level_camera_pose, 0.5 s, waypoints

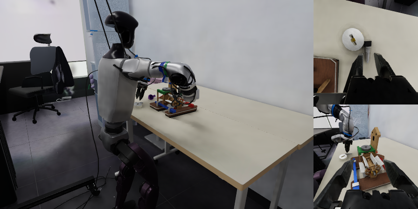R 111 274 1016, -30 14 94, 95 1 30, 67. L -115 381 1203, -29 95 -12, -66 -11 74, 23. Camera 424, 0 33 94, 100 0 0
R528569504470514594595501530067 L471595551471595488434489574023

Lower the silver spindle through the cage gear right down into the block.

R528569504470514594595501530068 L470603550472595488434490574022
